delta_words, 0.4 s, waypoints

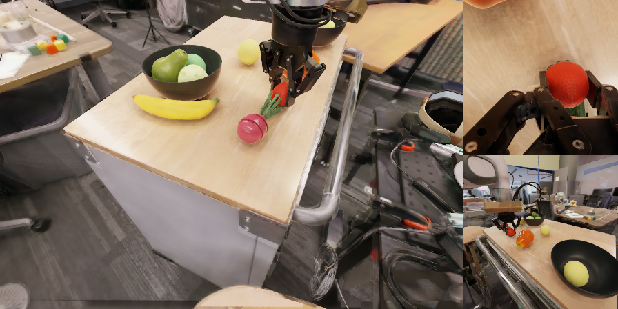R 102 270 398, 1 100 -1, 58 -1 -81, 41. Camera 294, 0 75 66, 100 1 0

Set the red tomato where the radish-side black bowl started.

R right 10 up 74 away 68 tipaway 0 close 40
